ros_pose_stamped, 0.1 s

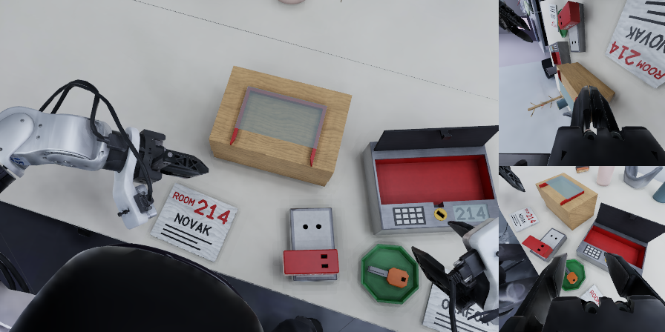R 248 -219 128, 49 61 -62, 78 -63 -1, 52. L 246 88 87, 24 -79 -56, -15 54 -83, 0. Camera 96 -36 669, 29 10 -95, 33 -94 0
right_pose: {position: {x: 0.2483, y: -0.2190, z: 0.1284}, orientation: {x: -0.813, y: -0.387, z: -0.391, w: 0.192}}
right_gripper: {position: 0.0517}
left_pose: {position: {x: 0.2455, y: 0.0876, z: 0.0867}, orientation: {x: -0.125, y: 0.875, z: -0.461, w: 0.074}}
left_gripper: {position: 0.0000}

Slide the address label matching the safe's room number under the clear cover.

right_pose: {position: {x: 0.2484, y: -0.2192, z: 0.1284}, orientation: {x: -0.813, y: -0.386, z: -0.391, w: 0.191}}
right_gripper: {position: 0.0523}
left_pose: {position: {x: 0.2408, y: 0.0872, z: 0.0756}, orientation: {x: -0.052, y: 0.892, z: -0.448, w: 0.014}}
